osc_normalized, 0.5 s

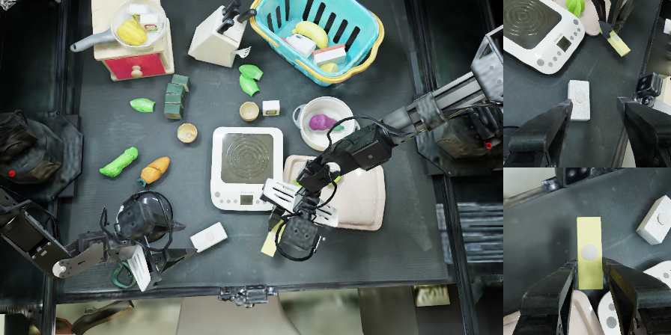R -195 -50 60, -45 42 -79, 44 87 21, 24. L -206 128 113, 16 -80 -58, -86 -39 31, 47. Camera -263 3 881, 24 -1 -97, -6 -100 -1

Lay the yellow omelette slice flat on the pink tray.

[0.102, 0.020, 0.236, 0.476, -0.254, -0.035, 1.00, 0.104, -0.066, 0.180, -0.297, 0.416, 0.123, -0.36]
